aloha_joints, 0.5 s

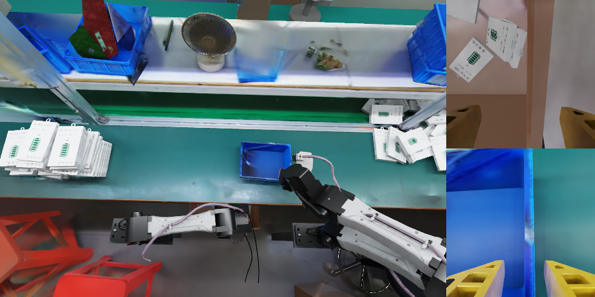R joints 46 56 21 -24 25 43, 206 -194 56, 63 6 -78, -4 -99 -11, 29. L joints -82 187 82 18 0 7, 41 20 -406, 2 -6 -100, -100 0 -2, 59. Camera -15 51 823, 37 -1 -93, 2 -100 2
[-1.440, 3.260, 1.436, 0.314, -0.003, 0.127, 0.63, 0.798, 0.978, 0.375, -0.417, 0.431, 0.754, 0.31]

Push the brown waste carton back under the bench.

[-1.439, 3.237, 1.421, 0.323, -0.011, 0.133, 0.64, 0.804, 0.951, 0.380, -0.434, 0.438, 0.760, 0.32]
